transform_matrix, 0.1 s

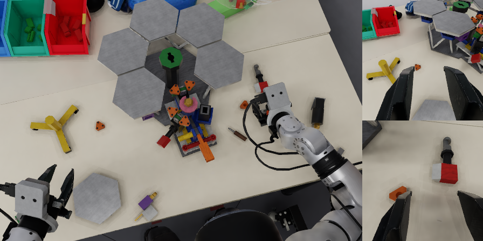R 371 -212 45, 77 5 -63, 10 -99 5, 49. L 252 265 234, 83 -41 -38, -44 -90 0, 32. Camera 83 70 929, 30 -7 -95, -22 -98 0
right matrix: 0.623 0.105 0.775 0.371 0.107 -0.993 0.048 -0.212 0.775 0.053 -0.630 0.045; gripper: 0.049
left matrix: 0.340 -0.440 0.831 0.252 -0.166 -0.898 -0.407 0.265 0.925 0.000 -0.379 0.234; gripper: 0.032

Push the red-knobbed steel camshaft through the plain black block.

right matrix: 0.594 0.051 0.803 0.378 0.061 -0.998 0.018 -0.221 0.802 0.039 -0.596 0.043
left matrix: 0.339 -0.440 0.832 0.251 -0.166 -0.898 -0.407 0.265 0.926 0.000 -0.378 0.234; gripper: 0.031
